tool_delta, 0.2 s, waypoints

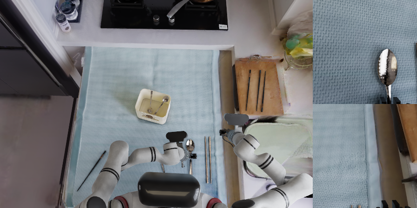R 322 1242 323, 2 91 41, 100 0 -3, 12. L 155 1368 216, 34 94 8, 94 -34 -2, 16. Camera 1385, -1 94 35, 100 1 0

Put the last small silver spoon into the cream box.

R500500500500501500499 L501502500499499500499
